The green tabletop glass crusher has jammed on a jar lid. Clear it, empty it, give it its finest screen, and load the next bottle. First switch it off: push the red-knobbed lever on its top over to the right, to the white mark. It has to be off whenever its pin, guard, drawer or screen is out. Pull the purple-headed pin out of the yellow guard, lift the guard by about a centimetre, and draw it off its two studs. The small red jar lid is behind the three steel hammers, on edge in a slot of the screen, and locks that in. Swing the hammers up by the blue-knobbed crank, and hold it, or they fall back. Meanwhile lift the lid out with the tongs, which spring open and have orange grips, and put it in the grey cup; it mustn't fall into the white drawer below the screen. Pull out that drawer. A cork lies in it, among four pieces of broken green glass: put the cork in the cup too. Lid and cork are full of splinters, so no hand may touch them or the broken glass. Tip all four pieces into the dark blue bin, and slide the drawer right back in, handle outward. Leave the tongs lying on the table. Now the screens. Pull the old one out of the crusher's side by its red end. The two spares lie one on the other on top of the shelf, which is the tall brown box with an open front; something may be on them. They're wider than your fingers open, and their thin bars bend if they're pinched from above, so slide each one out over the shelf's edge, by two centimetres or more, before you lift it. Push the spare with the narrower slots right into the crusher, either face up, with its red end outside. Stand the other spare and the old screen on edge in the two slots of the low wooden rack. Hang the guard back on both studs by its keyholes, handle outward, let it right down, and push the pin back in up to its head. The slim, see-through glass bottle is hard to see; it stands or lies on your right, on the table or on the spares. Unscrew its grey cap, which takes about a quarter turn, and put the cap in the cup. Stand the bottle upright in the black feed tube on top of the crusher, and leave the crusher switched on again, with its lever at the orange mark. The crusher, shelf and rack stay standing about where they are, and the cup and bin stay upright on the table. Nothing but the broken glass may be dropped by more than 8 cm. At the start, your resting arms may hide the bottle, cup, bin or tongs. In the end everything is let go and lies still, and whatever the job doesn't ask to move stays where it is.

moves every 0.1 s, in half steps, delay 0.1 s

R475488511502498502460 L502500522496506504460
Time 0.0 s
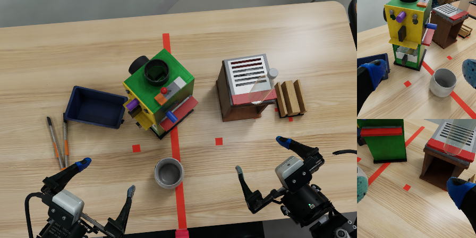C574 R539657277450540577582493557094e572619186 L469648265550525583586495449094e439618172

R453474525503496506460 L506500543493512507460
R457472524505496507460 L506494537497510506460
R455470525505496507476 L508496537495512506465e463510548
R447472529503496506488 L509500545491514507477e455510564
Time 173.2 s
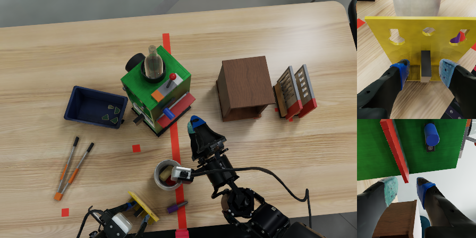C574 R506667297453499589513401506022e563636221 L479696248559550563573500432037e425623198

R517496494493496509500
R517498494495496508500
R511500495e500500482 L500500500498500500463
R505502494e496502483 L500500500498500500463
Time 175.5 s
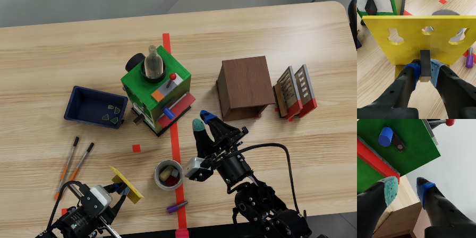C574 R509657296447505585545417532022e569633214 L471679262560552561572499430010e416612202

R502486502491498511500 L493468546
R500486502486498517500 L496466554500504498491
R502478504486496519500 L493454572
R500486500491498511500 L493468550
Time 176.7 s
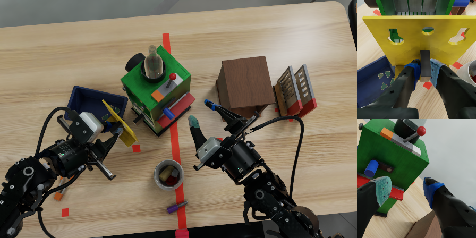C574 R508649297440508580565447554037e572631214 L469662292562551559569499428010e418615214

R497476510484498522500e492504499 L524494539
R499480510488500519500 L525496527
R493484507484496518500 L511496513
R493480509479496526500
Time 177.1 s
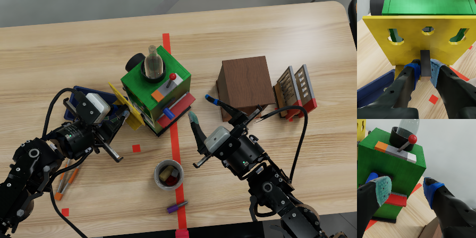C574 R508645298437509577570462561037e572632214 L473660299562550560570500428010e421618219

R495478510488498517500
R495482510490498515500
R495484510486498519500
R495482512486498519500
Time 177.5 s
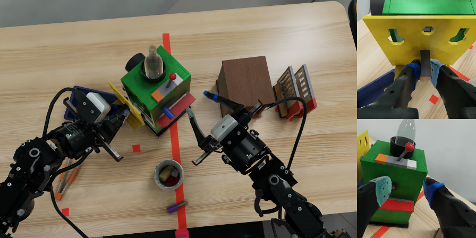C574 R507642300435508575573478565037e571632215 L473660299562550560570500429010e421618219

R495488508493498509500
R495486508493498511500
R495486508488498515500
R495484510488498517500
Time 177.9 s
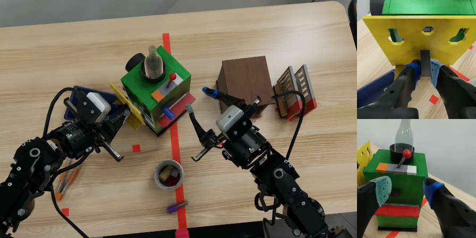C574 R506641301433508574573488567037e570632216 L473660299562550560570500429010e421618219

R495486508491498513500
R497492506495498506500
R500498504
hold
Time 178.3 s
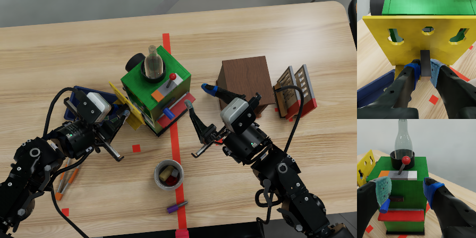C574 R506639302432507573573499568037e570633217 L473660299562550560570500429010e421618219

hold
hold
hold
hold
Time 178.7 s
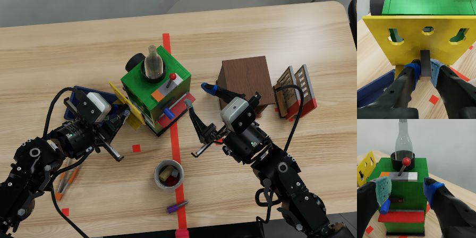C574 R506638302431507572573499569037e570633217 L473660299562550560570500429010e421618219

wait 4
L506502501
L512502501502502500491
L516502502504504502491
L510500503
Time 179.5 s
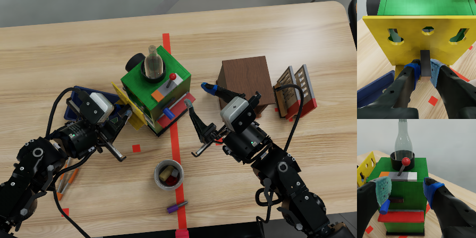C574 R506638302431507572573499569037e570633217 L474660299562551560569500428010e422619219

L504498502
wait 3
L500498502
L502498504
L505498509
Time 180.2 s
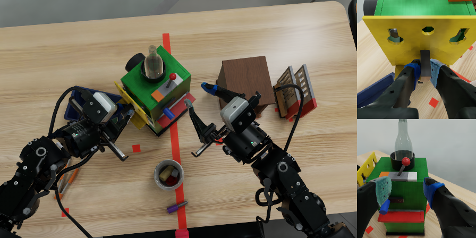C574 R506638302431507572573499569037e569633217 L475660300562550560569501428010e422619220

L507500509
L509500509
L511500511
L507506509
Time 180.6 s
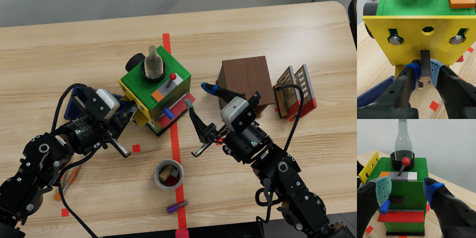C574 R506638302431507572573499569037e569633217 L477660301562550560569501428010e423620221

L502512502
L502514500
L504514500
L504518498
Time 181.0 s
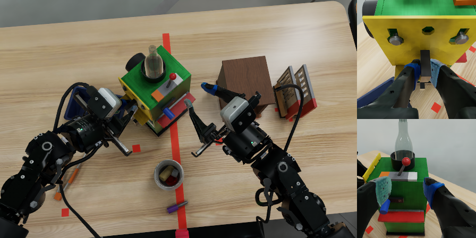C574 R506638302431507572573499569037e569633217 L477662302562550560569502427010e424621222

L502514498
L502504498
L502504498
L502504498
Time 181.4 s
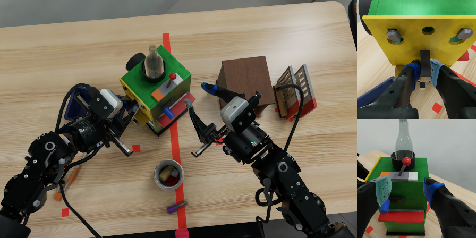C574 R506638302431507572573499569037e569633217 L477663302562551560569503427010e425621222

L502504498
L502504498
hold
L502502498
L502502498
hold
L502504498
L502504498
L502502498
L502502498498498498525
L502502498498498500525
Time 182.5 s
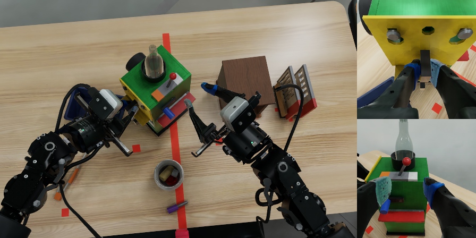C574 R506638302431507572573499569037e569633217 L477663302562550560569502428012e425621222

L502502498498500500520
hold
hold
hold
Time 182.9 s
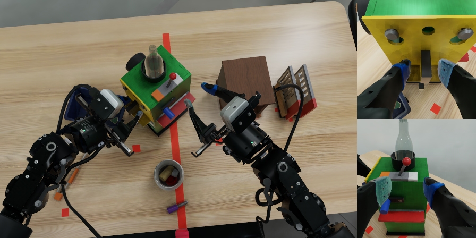C574 R506638302431507572573499569037e569633217 L477664302562550560569501428034e424621222

hold
L480488480
L462474460
L465480466
L490502459502506500500
L504522442500510500500
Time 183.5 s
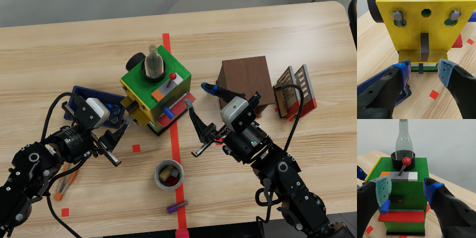C574 R506638302431507572573499569037e569633217 L472661296562550560569501428034e420617217

L498538427498510504500
L501526452498506502500
L505528454496506502500
L507532448500508502500
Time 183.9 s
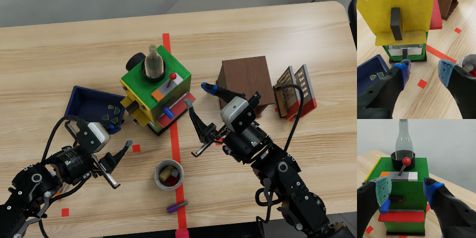C574 R506638302431507572573499569037e569633217 L472666286565551556565501424034e418616212

L509546431498510504500
L507532450496506502500
L511530455496506502500
L513534449500508502500
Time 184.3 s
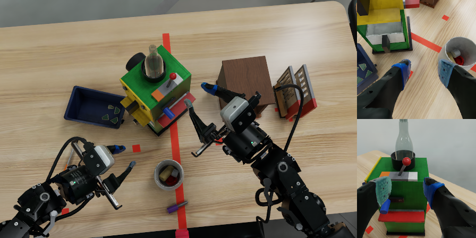C574 R506638302431507572573499569037e569633217 L474672276567553552561501421034e418615208

L519546434498512502500
L513532453496508502500
L514532459496506502500
L521538454500508502500
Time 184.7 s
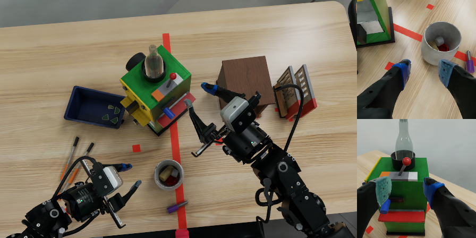C574 R506638302431507572573499569037e569633217 L477678267570554547555501417034e418616206

L530548439498510502500
L520534458496506502500
L522532462496506502500
L526536461500508504500
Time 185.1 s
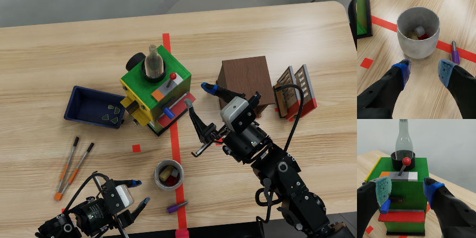C574 R506638302431507572573499569037e569633217 L482685258572555543551501414034e420618205

L533540453498508502500
L526532461498506502500
L512520477
L510516483498504500500
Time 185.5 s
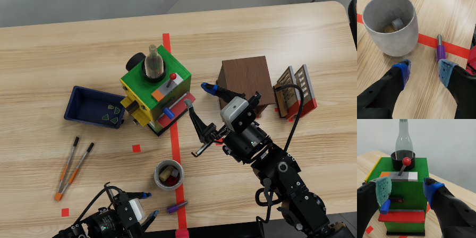C574 R506638302431507572573499569037e569633217 L487691251573556539546502411034e423622204

L512516485
L516516482500504502500e513512491
L512514483
L507512489
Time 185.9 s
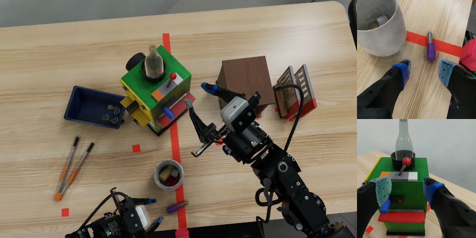C574 R506638302431507572573499569037e569633217 L490694247574557536543501410034e425624203

L505512492500502500500
L507510493
L507510491500502502500
L507508491
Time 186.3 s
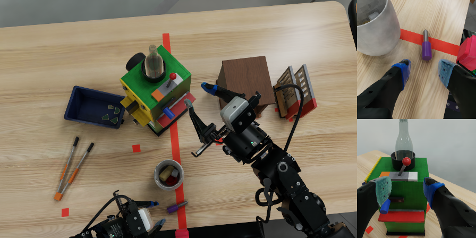C574 R506638302431507572573499569037e569633217 L491696246574557536543501410034e426625202

L505506494
L502504496
L500502498
L500502498
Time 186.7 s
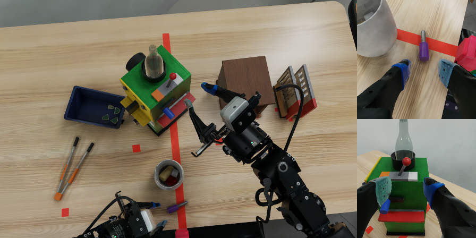C574 R506638302431507572573499569037e569633217 L492697245574557535542501409034e427626202

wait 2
L510510501
L516514506
L517514508
L507510511
L507508509
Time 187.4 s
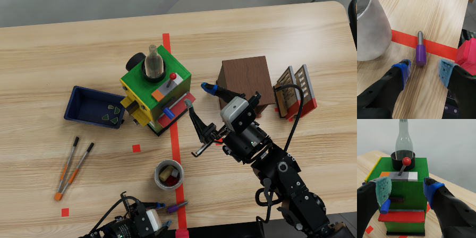C574 R506638302431507572573499569037e569633217 L494699245574557535542500409034e429628203

L509508509
L511508509
L509508511
L509508511
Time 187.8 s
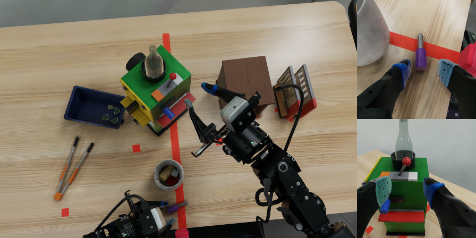C574 R506638302431507572573499569037e569633217 L496701246574557535542500409034e431630204

L505506509
L501502506500498500466
L498500504500498500466
L500500504502500500480
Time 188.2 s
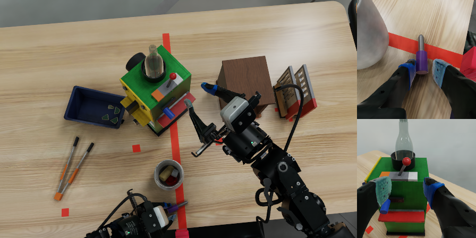C574 R506638302431507572573499569037e569633217 L497702247574558535543500409017e432631204

L499498506502500500488
L500500504500500500488
L500500504500500500488
hold
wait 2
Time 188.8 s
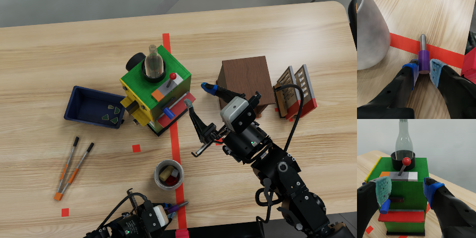C574 R506638302431507572573499569037e569633217 L497702247574558535543501410013e432630204

hold
L498470498502498496490
L499440494503498494490
L493422489510494481490
L487420491515490471490
L469420511515486471490
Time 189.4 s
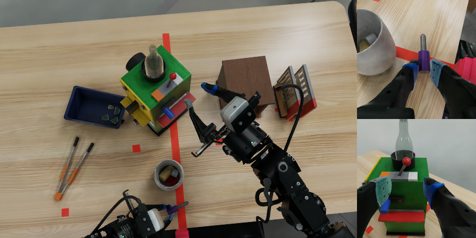C574 R506638302431507572573499569037e569633217 L497693247576552538544501410013e428627202

L456416536515486473490
L448414559514486477490
L445418563510490485490
L447420569507490491490
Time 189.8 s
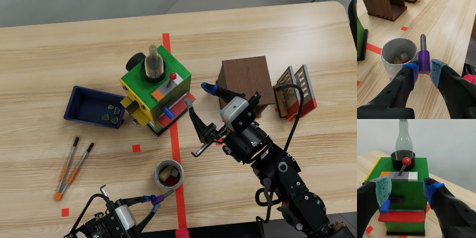C574 R506638302431507572573499569037e569633217 L489677252580533550553500415013e422620200

L446418577509490495490
L448420575504490498490
L446422577502490502490
L447428581497492508490
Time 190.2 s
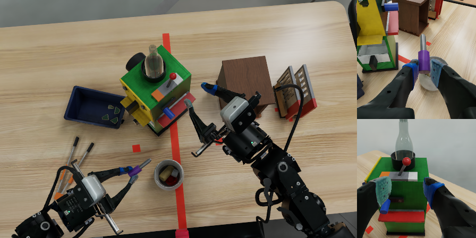C574 R506638302431507572573499569037e569633217 L477660268577528558560499420013e416611203

L447434583493490513490
L460456574492490515490
L476478560492492515490e504512517
L485494545493494511490e508520517
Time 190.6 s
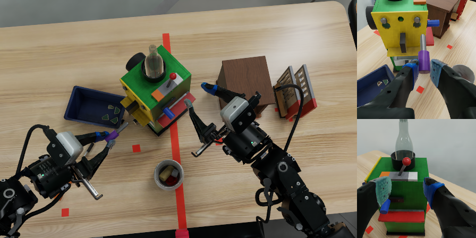C574 R506638302431507572573499569037e569633217 L468651282570537561566500425013e413606206

L486494539495494508490
L487498527495496506490
L500498520
L506500517500498502490
